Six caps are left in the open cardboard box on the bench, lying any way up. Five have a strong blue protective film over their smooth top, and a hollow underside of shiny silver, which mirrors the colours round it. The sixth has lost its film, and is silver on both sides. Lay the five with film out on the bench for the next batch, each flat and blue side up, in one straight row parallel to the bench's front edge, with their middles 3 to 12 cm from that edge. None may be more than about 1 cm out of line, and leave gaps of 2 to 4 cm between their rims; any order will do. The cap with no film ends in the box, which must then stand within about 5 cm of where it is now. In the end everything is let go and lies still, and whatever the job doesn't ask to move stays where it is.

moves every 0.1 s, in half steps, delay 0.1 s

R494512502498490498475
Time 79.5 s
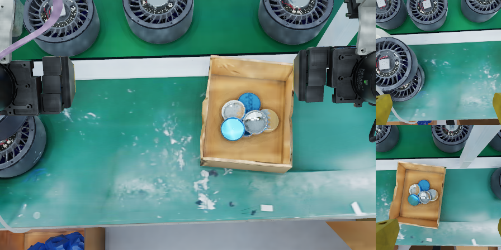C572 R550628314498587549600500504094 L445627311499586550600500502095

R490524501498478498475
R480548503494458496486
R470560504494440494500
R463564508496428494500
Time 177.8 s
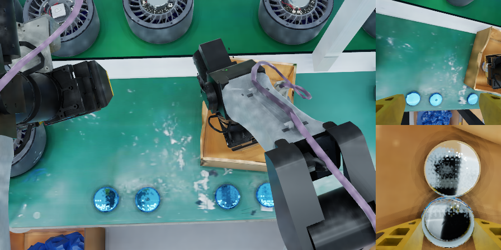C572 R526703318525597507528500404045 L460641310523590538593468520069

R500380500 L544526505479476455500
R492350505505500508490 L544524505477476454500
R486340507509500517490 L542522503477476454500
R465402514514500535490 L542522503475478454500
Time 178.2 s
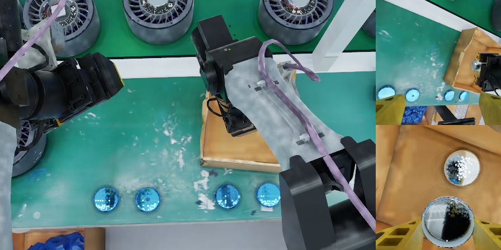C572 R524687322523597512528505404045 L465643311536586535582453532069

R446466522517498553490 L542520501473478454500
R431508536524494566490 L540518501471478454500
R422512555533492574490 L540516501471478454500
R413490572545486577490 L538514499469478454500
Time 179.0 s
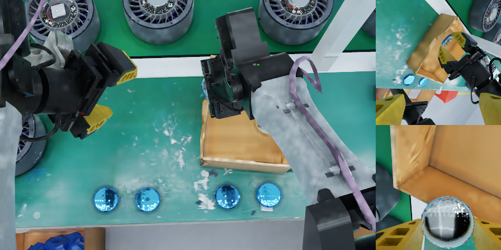C572 R508683332471589534519540410045 L475644313560575528552436557069

R428396555573462571490 L534508496465480456500
R435382538578458565490 L532506496463482455500
R442370524580454561490 L532504496461482455500
R450362503584450556490 L530504496461482455500
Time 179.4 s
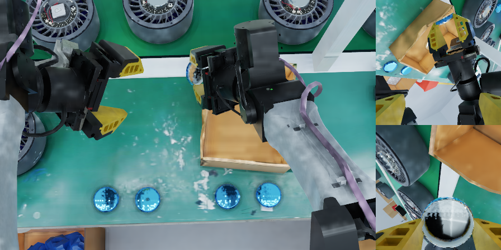C572 R500678336443566548512565425045 L479644314570566526535436569069

R455358487587448552490 L530502494461484455500
R464360462589444546490 L528500494459484455500
R472362444592442540490 L526498496459484455500
R481370425594440532490 L528498496457486455500
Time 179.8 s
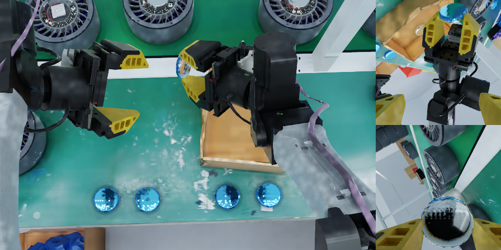C572 R495667334421536550506585448045 L482643314579557523519441579069

R486378407596440526490 L528498496457486455500
R490392405591444520490 L538504499461488459500
R494404405583450516490 L546512499464490464500
R497420424572460509490 L548514501474494474500
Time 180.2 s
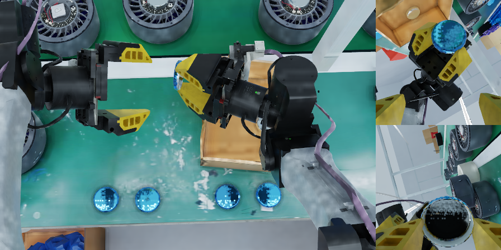C572 R494657324408511538502597477045 L485643315586546522504452587069

R500434438560468506490 L548508501483496481500
R501448456546478503490 L534500500491498487500
R502460466536484502490 L526496498493498489500
R504470474526490502490 L516498495491498489500
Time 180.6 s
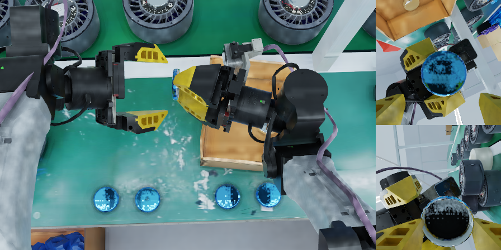C572 R493651318404501528500600495045 L490645316588543521500457590069

R503474478524492502490 L515502491491500491500
R505478480520494499490 L511502487491502491500
R505478482520494499490 L511502485491502491500
R505480482518494499490 L511502483491502491500
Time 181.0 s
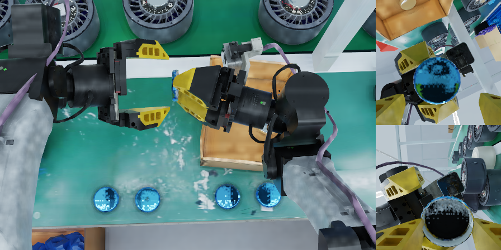C572 R493650317404500526500600498045 L491645317588542522498457590069

R505480482518494499490 L511502483491502491500
R505480482518494499490 L511502483490504493500
R505480484518494499490 L511502483490504493500
R505482484518494499490 L511502483490504493500
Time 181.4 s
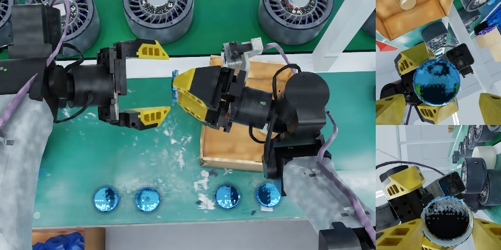C572 R493650317403500526500600498045 L491645317588542522498457590069

R505482484518494499490 L511500485492504493500
R505482484518494499490 L511500485492504493500
R505482484518494499490 L511500485492504493500
R505482484518494499490 L511500485492504493500
R505482486516496501490 L511500485492504493500
R503486488512496501490 L511500485492504493500
R500492494508498501490 L509500487492502493500
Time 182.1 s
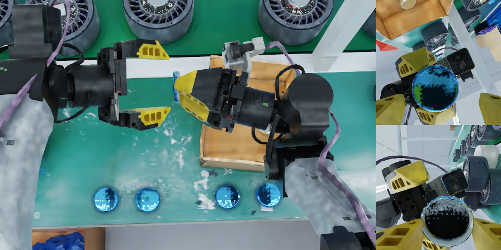C572 R494649315403499524500600503045 L491645317588542522498458591069

R500496496 L507502488494502494500
R500496498 L505504490494500496500
L503502492
L502502494
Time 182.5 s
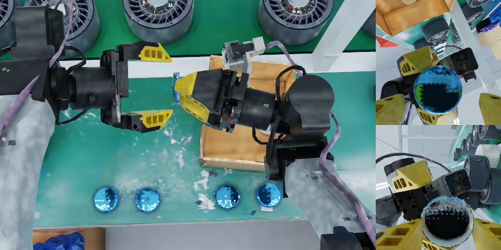C572 R494648315403498523499600505045 L492645316589540520498459591069

L502500496
L502500496
L502500496
L502500496
L500500496
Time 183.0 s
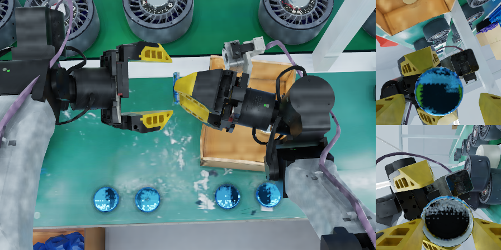C572 R494648315403498523499600506045 L492645316589540520498460591069

L500502496
hold
hold
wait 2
L504502500
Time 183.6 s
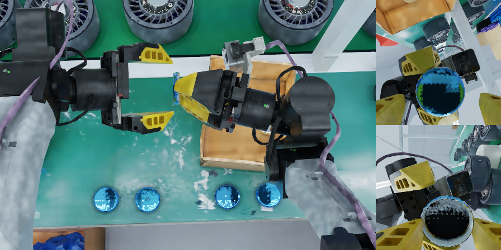C572 R494648315403498523499600506045 L492645316590540520498460592069

L510504501
L512504499
L510504503
L504502504
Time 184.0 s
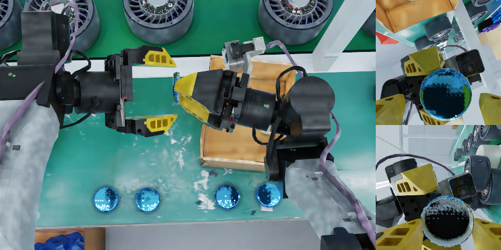C572 R494648315403498523499600506045 L493646315590539519498462592069

L502500506
L500502504502500502463
L500502504502500502463
L500502504502500502479
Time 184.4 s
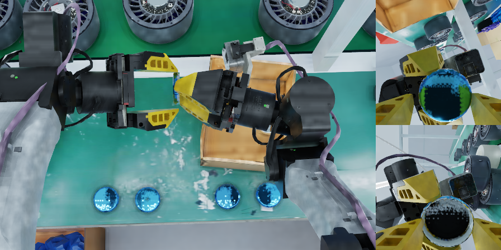C572 R494648314403498523499600506045 L494646315590539519497461592049

L500500504502500502489
L500502502502500502489
L500502502502500502489
R500500502500500500528
R500500502500500500528
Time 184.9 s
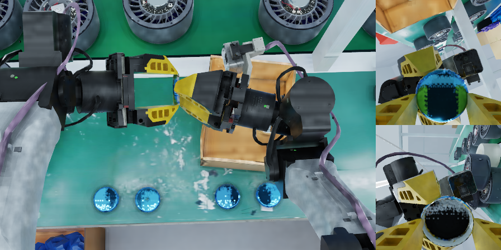C572 R494648314403498523499600506048 L494646315590539519497461592044

R500500502500500500520
hold
R524500506 L490512495501504508490
R546498507500502500500 L481522489503506514490
